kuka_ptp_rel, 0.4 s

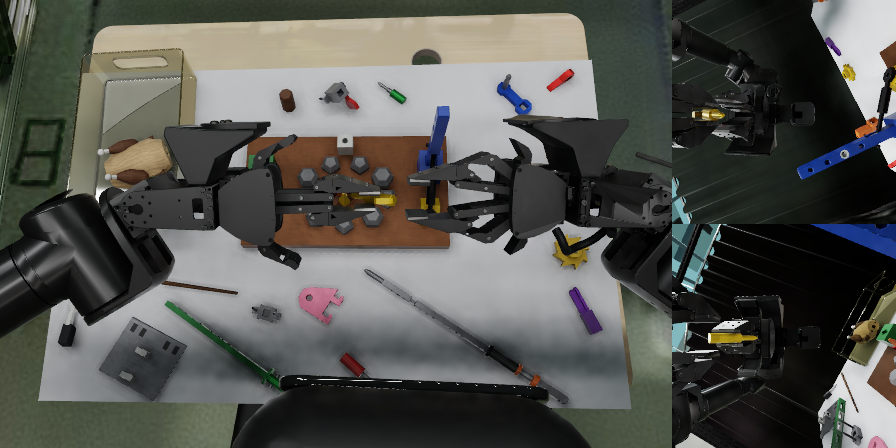R joints -27 -65 53 -120 140 27 -36, 329 -39 266, -3 100 5, -89 0 -46, 25. L joints -37 67 -62 -125 -142 19 30, 329 16 264, 2 -100 -3, 88 0 47, 10. Camera 137 8 821, 29 6 -96, 1 -100 -6

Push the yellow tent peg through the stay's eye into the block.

R: PTP_REL {A1 -0.98, A2 2.95, A3 0.39, A4 -1.23, A5 1.64, A6 -3.93, A7 1.61}
L: GRIP(0.0)
